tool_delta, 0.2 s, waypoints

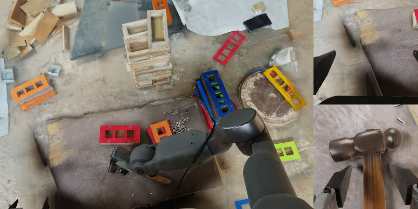R -156 1142 245, -37 92 15, 36 -1 93, 55. L -426 948 87, -8 59 80, 100 1 9, 101. Camera 1161, 0 91 42, 100 0 0

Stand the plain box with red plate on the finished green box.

R512502475500500500505 L500500500
